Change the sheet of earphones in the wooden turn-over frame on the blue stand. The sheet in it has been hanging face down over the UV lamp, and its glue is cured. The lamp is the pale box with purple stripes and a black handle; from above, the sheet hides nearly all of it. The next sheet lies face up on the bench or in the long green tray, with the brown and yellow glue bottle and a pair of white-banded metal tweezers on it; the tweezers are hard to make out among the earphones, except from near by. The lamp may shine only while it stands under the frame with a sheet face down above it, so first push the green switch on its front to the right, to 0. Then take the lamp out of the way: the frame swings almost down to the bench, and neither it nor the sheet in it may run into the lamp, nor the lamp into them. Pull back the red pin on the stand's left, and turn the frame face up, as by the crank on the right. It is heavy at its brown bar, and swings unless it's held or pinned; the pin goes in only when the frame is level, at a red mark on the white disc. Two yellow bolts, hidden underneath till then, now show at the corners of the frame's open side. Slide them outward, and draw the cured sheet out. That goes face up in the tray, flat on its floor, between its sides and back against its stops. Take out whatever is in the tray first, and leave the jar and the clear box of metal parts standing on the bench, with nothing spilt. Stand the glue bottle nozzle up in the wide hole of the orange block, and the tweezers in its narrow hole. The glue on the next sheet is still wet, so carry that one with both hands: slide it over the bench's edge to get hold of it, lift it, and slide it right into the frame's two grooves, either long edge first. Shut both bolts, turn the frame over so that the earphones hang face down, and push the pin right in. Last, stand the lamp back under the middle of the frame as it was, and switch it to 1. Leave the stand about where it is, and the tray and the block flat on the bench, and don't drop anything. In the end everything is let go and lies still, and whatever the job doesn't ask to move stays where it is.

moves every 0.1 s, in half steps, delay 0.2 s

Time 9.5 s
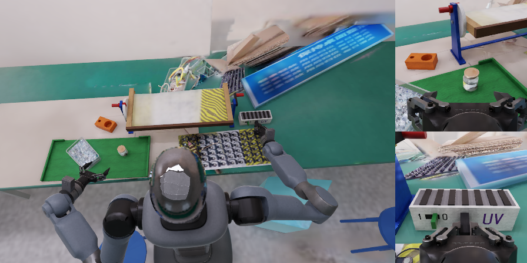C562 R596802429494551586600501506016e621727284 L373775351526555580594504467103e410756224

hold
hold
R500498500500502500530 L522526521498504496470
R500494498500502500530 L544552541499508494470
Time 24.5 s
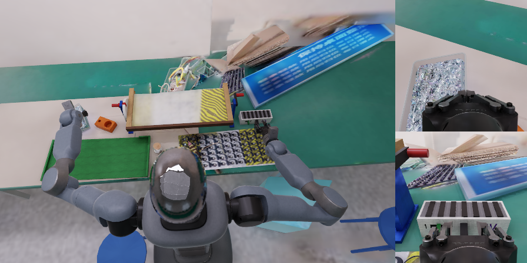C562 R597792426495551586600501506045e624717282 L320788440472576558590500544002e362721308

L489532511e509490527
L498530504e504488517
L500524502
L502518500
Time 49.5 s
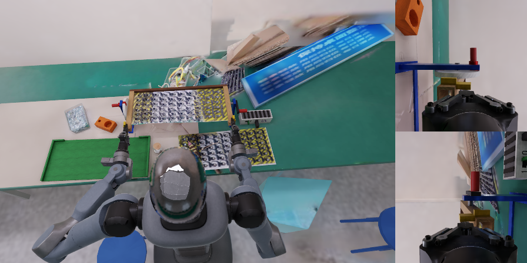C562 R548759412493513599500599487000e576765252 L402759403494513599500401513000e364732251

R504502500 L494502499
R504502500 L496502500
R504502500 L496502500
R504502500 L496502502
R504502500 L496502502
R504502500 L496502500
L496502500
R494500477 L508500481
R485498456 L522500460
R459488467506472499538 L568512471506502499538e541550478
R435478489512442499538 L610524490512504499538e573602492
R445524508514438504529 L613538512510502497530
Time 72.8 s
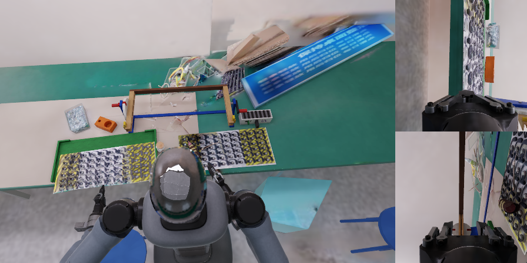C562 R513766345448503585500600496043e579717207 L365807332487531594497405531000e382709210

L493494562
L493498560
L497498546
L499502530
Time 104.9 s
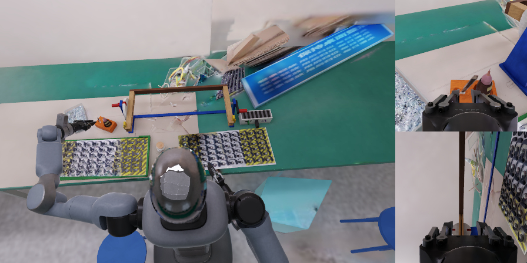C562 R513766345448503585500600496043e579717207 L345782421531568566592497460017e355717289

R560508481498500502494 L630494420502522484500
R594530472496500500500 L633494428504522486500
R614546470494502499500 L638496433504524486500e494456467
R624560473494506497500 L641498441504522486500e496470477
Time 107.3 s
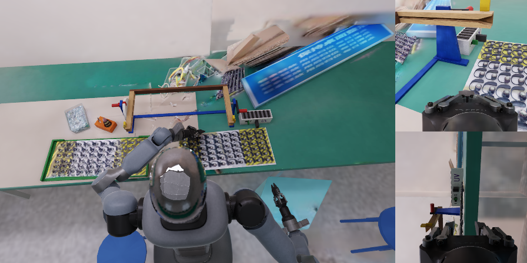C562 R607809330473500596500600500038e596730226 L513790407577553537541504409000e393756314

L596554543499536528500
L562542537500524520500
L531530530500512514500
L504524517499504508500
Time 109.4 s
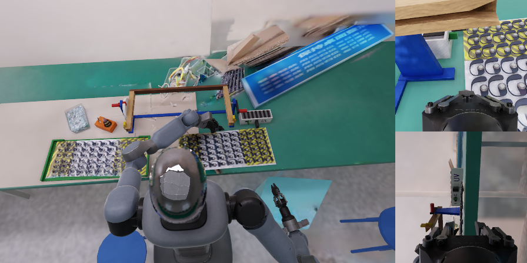C562 R607809330473500596500600500038e596730226 L544804417571569512507511401000e426742345

L500508480e486498500
L502502462e474500495
L499502454
L507502440
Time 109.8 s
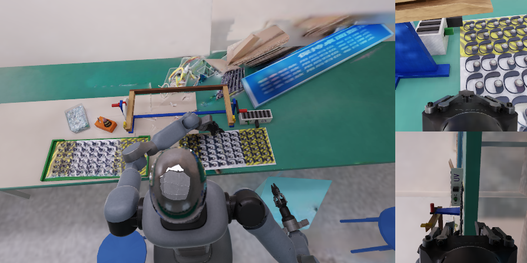C562 R607809330473500596500600500038e596730226 L544807414571569513507511401000e425744344

L509504435
L507504432
L505506434
L505506434
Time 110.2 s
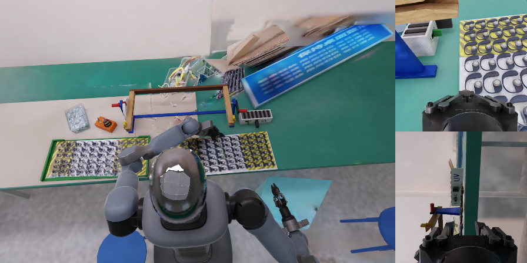C562 R607809330473500596500600500038e596730226 L545807405571569514508512401000e420746341

L505506434e477506487
L504508446e481498494
L503508458
L498506478
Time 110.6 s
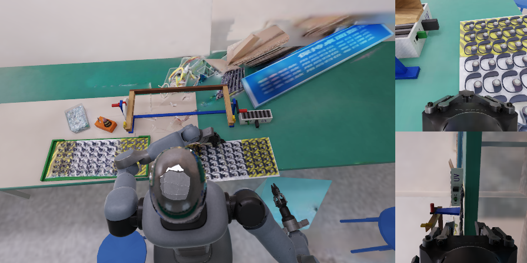C562 R607809330473500596500600500038e596730226 L546807395571569513508511401000e416748337

L500506486
L497508490
L497508490
L499508492
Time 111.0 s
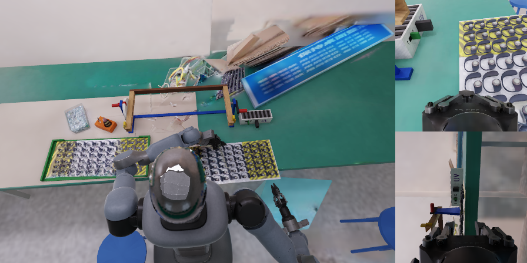C562 R607809330473500596500600500038e596730226 L546807392571569513507512401000e414749337

L499508492
L497508492
L497508492
L499508492
L499508492
L497508492
L497508492
L499508492
L497486494
L494462495496500500500
L471448469486484478538
L446446442476468459538
L420472405466462448530e383562336
L421466391462460440511e390544311
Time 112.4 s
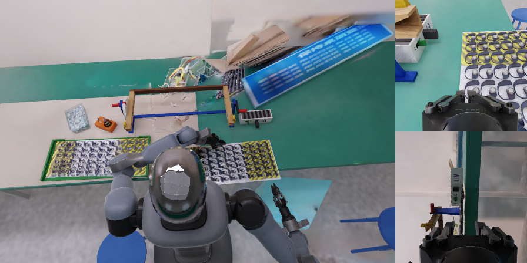C562 R607809330473500596500600500038e596730226 L542799388576563515517503401016e407751329

L405476393460462443500
L403480393458468445500
L394486404457472453500
L390494405454474457500
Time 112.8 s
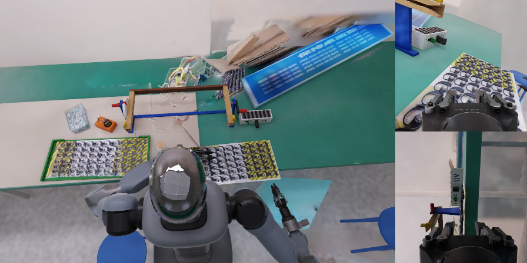C562 R607809330473500596500600500038e596730226 L523793368591532526537464414036e385758293

L385498411452474462500e442434369
L385506411449478466500e448422386
L385510415447476468500
L382520419447476472500
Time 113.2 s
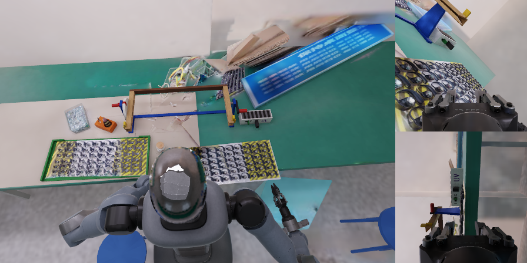C562 R607809330473500596500600500038e596730226 L499791349592513536534426441036e371746265

L397538412447476468500
L407558413448476464500
L444582425458484463500e530520451
L476592443469494466500e555566458
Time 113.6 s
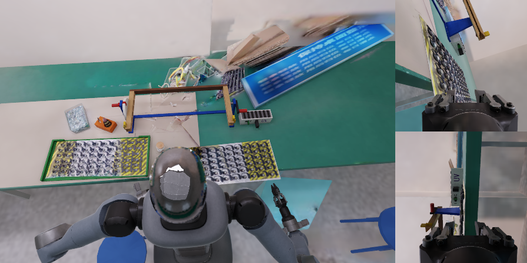C562 R607809330473500596500600500038e596730226 L477795333587506549518404480036e363731251

L490558477484496482500
L488528497494498499500
L496502504
hold
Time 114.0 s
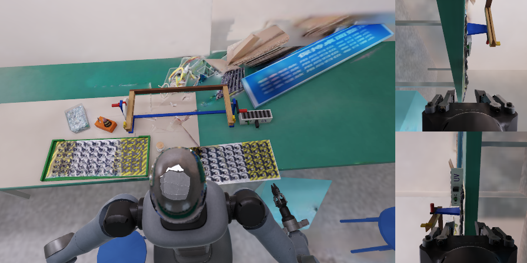C562 R607809330473500596500600500038e596730226 L472808323585499552500400499036e369737245

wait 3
R499500510 L505500507
R498500518 L513500509
R492498539500496500500 L532498520
R488496555 L548496525
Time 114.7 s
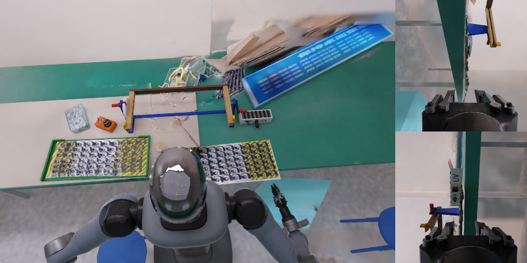C562 R607809331473500596500600500038e596730227 L472809324585500553500400499036e370738245

R485494563 L555494528
R483496561502496502500 L557496528
R489496545e517506524 L555496528
R493496531e518500520 L553496528
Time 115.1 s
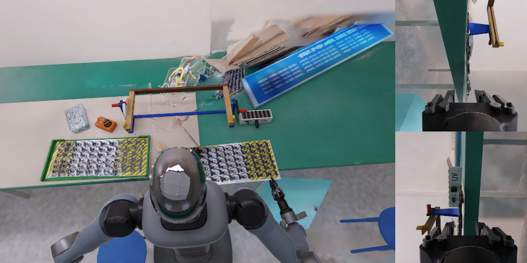C562 R605810341471501596500600499038e598732229 L481809330585500553501400499036e374743245

R493500513 L540496521e529528495
R493498505 L527496513e523520494
R498498504 L511498505
R498498504 L506498501
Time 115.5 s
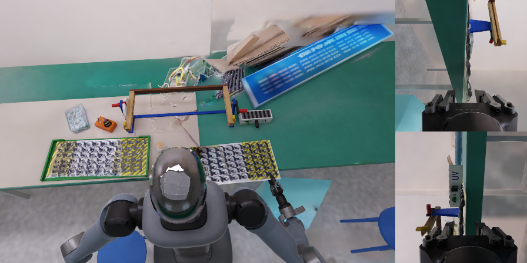C562 R604809346470500595499600500038e600733233 L490808335585500552500400499036e379749246

hold
hold
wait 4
R500500500500500500462 L500500500500500498463
R500500500500500500462 L500500500500500500463
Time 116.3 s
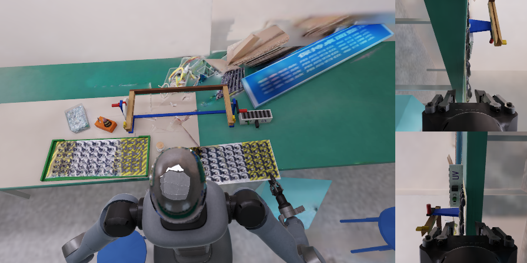C562 R604809346470500595499600500038e600733233 L491808335585499553500400499036e380750246

R500500500500500500474 L498502500500500500475
R500502500500500500491 L498504498500500500491
R500502500500500500491 L498504498500500500491
R500502500500500500491 L498504498500500500491
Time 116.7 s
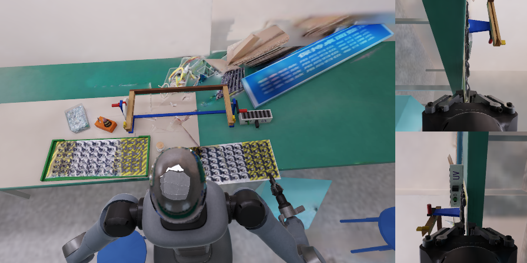C562 R604809346470500595499600500009e600733233 L491808335585499553499400499009e380750246

L498504498
L498504498
L498504498
L498504498
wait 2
R500490498 L498492500
R500480498 L500480500
R498452500 L498452500
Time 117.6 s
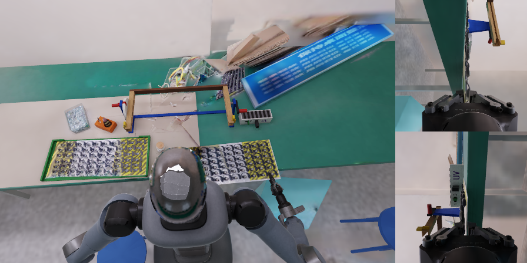C562 R604809346470500595499600500009e600732232 L491808335585498553499400499009e380750246

R496426504 L496428504502498500491
R477416506e517430474 L477418508502490500491
R461418504e511432471 L461420508502484500491
R439426501 L441428510502476500491e475434457
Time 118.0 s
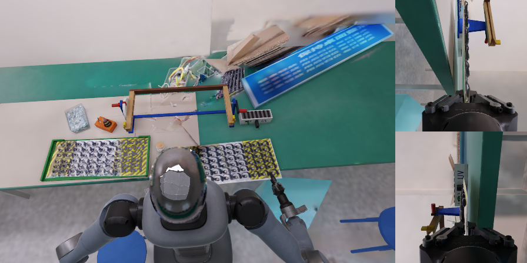C562 R603802345470501595499600498009e601726229 L491801334585500553500400500009e376746244

R426428500502500500491 L424432514500468500491e479428453
R412434498 L412438512500464498491
R408434498502502502491 L410440510500462498491
R403440499e461470455 L408444510500458500491
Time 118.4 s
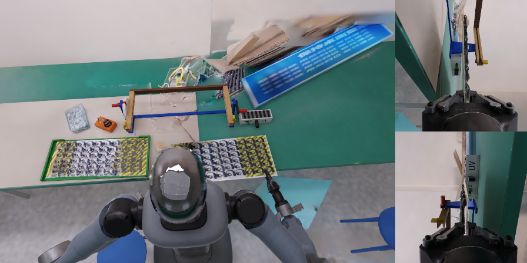C562 R591788345470502595500600498009e601713221 L476787336572500569500400501009e370730236

R402444497e458478459 L409446508500458500491
R400446499502500502491 L407450508500458500491e516446445
R398450499 L407454508500456500491e529454437
R396452499502500502491 L403456507500454500491
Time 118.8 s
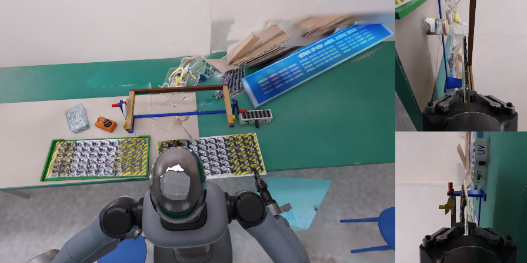C562 R573779344472503596500600497009e594708213 L456778337548502588500400502009e368717228

R396454499 L403458507502456500491
R401456499502500502491 L411460508502462500491
R407460502e462504478 L416464511502468500491
R419464509e466512482 L430466514502480500491e528474467
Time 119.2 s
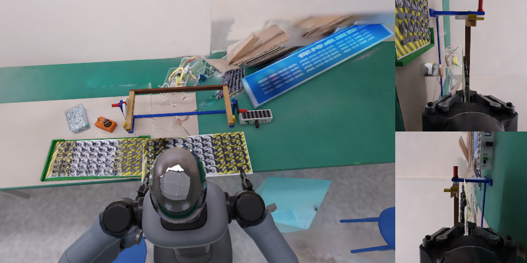C562 R553772344473504596501600496009e587706209 L435771337517503598501400503009e374708217

R428466514 L440468518502490500491e519472476
R446472514 L458474515
R462476512 L474480513
R479482506 L491486509
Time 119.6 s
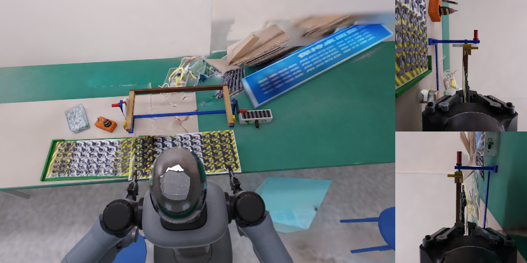C562 R539768345474505596501600495009e582708206 L420767340504504600501400504009e378703212

R490484503 L499488506
R492486501 L504490504
R492486501 L504490504
R494486501 L504490504
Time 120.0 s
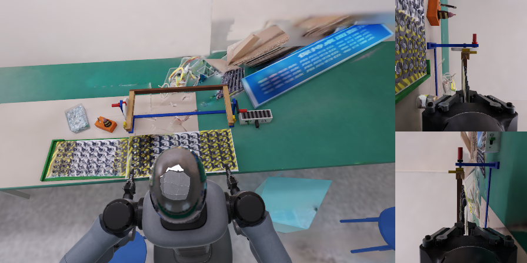C562 R536768346474504596500600496009e581710206 L418766340504504600501400504009e378701212

R494486501 L504490504
R494486501 L504490504
R494486501 L504490502
R494488501 L504492502
R494492501 L504496500
R494494501 L504498500
R494494499 L504498500
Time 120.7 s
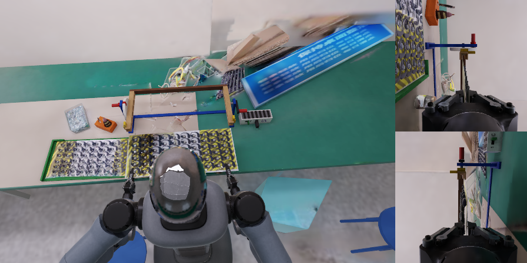C562 R536767346474504596500600496009e581710206 L418765341504503600501400503009e377701212

R494494499 L504498500
R494494499 L504498500
R494494501 L504498500
R494494501
R494494499
R494494499
R494494499
R493492509 L499498512
R494492517502502502491 L496498522502502498491
R493490531 L494498538
R494494540 L493502547
R494494554 L494500558
R493496564 L493502564
